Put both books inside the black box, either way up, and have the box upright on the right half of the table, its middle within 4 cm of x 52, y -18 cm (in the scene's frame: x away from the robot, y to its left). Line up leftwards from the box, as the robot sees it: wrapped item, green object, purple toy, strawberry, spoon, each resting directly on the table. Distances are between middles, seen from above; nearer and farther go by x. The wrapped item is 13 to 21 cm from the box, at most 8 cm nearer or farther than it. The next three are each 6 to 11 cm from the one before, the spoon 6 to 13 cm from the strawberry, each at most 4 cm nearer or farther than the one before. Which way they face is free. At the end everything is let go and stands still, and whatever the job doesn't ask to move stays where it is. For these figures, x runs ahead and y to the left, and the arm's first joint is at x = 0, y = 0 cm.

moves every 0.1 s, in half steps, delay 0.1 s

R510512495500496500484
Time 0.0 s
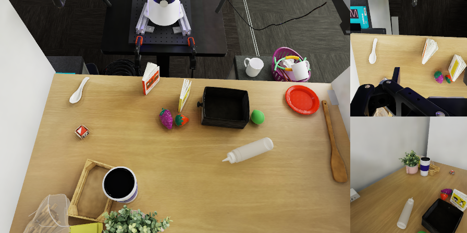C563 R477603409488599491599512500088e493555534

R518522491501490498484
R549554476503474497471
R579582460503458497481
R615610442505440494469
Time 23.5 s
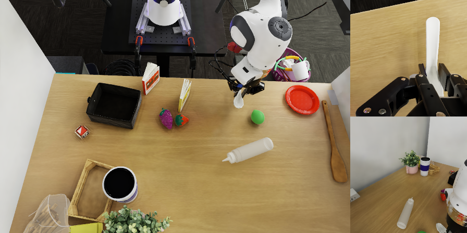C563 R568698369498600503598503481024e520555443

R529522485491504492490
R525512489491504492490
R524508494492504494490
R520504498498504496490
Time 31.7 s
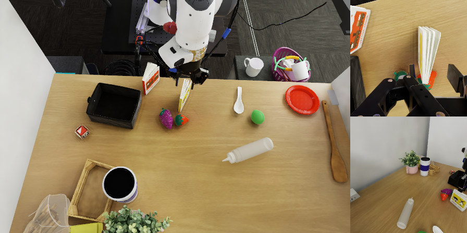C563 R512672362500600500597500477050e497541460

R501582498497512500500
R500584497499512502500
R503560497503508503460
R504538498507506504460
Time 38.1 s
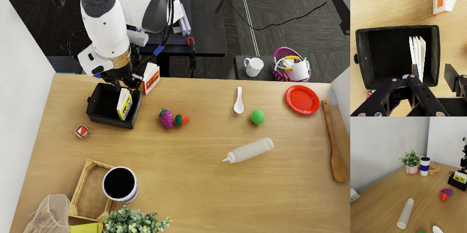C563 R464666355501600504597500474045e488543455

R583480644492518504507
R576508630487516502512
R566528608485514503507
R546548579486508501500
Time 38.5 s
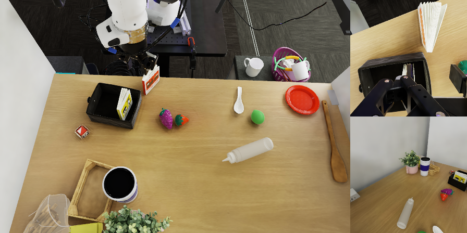C563 R473663372500600504593501464059e488538472

R533560554489504501500
R520550535494502500500
R513536522499500502500
R511520509
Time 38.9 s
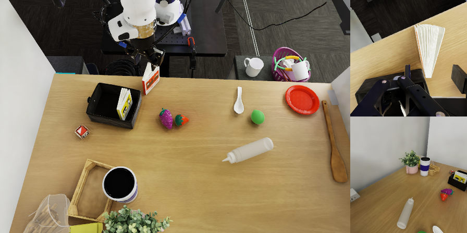C563 R477670380501600502592500460061e487538478

R509512502
R510508501
R510508501
R510508501
R510508501
R510506501
R510508501
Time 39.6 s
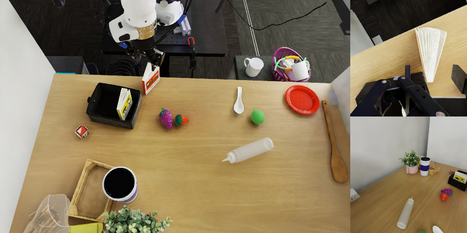C563 R478671381501600503591500459061e487538477

R507506501
R504506501
R504506501
R504506501
R504506501
R503506503
R503506503
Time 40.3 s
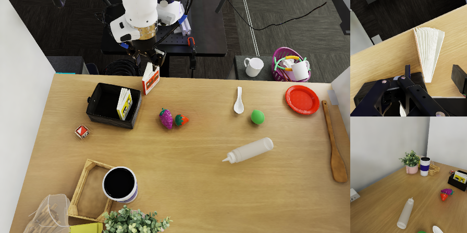C563 R478671381501600502592500460061e487538477

R503506503
R500504503
hold
hold
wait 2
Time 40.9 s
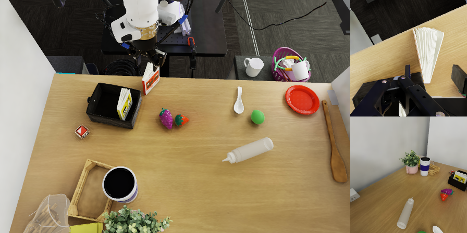C563 R479671381501600502592500460061e488538477

hold
hold
hold
hold
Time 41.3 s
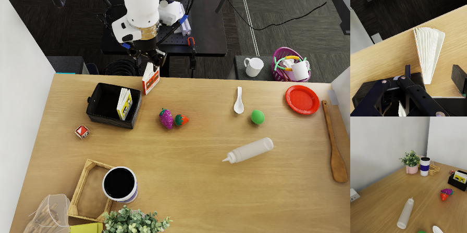C563 R479672381500600501592501461061e487538477

hold
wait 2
R501508498
R501522498497500500500
R501550496494498500500
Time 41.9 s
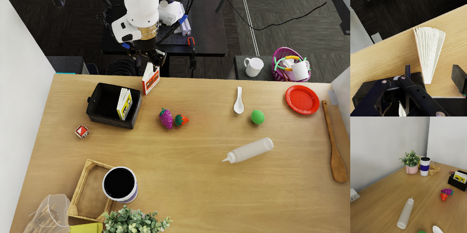C563 R479672381500600500592500460061e487538477

R501576496
R500586497
R498586496
R498566496506498500460
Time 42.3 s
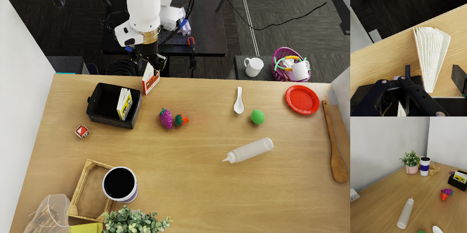C563 R479680381499600497592500461061e488538472

R498544496510496498460
R500526494508496496460
R499512489505498497460
R499508489503498497462
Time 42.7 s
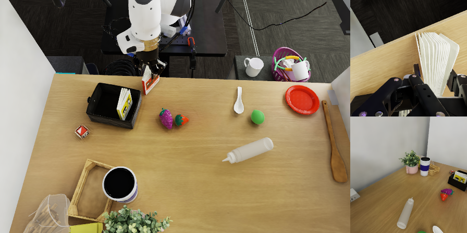C563 R479686382499600500592501461036e489539466

R499508489503498497467
R498492493505498497467
R500478497508498496467
R500442497508498496490
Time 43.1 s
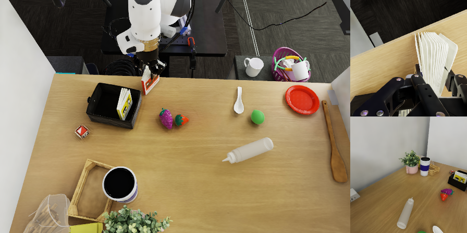C563 R479686382499600500592501461034e489539467

R500408500508498496490
R497376497507498498490
R491360498505498497490
R470354485504496498490
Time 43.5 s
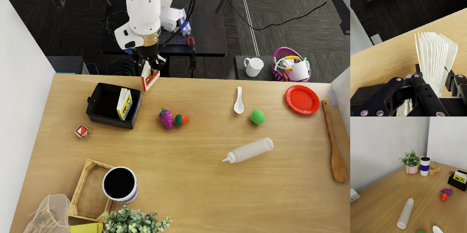C563 R480676381500600502593501462034e488538474

R448356474501494498490
R415364452502490501490
R390372435502484501490
R370412418503480500490
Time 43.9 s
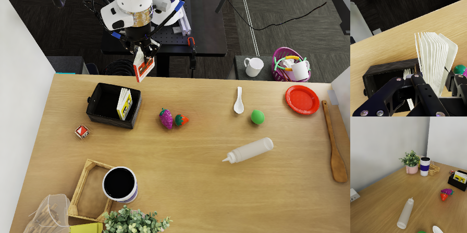C563 R473655376500600500593500464034e485538484

R361452408504478501490
R365520406507478501490
R376576405508478499490
R401616413510482498490
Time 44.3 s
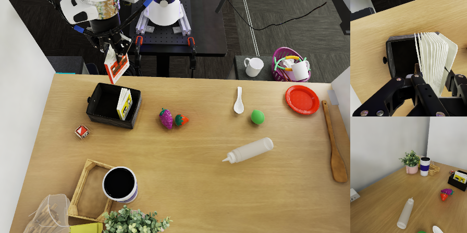C563 R453646366499600497596500472034e484538477

R415636417508484499490
R442642435506488500490
R462640449504490498490
R479628463503492497490
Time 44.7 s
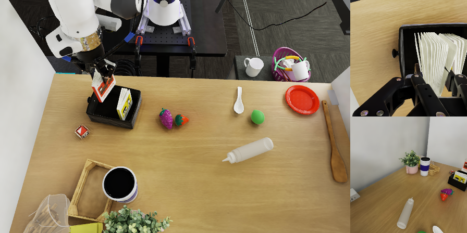C563 R442664358499600500597501477034e485542457

R488616471503494497490
R494588474500496497490
R495566475497496497490
R497546476494496498490
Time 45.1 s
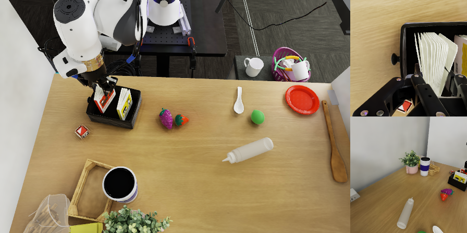C563 R440680356497600501598503479034e486547445

R497536479493496496490
R499530483494496495490
R500528487497496495490
R502524494501498493490
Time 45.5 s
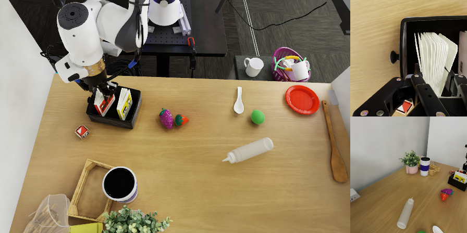C563 R440683355496600499598503479034e486549442

R504520495505498491490
R505518494504498493490
R505514494504498493490
R506514492504496493518
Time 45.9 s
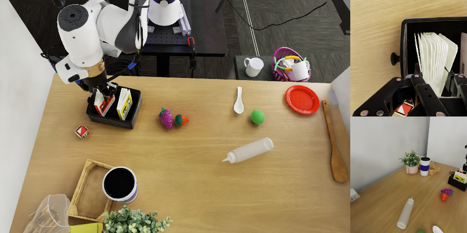C563 R439684355496600499598503479033e486550441

R506512492504498493518
R506512492504498493518
R505512491504498493510
R505512494504498493500
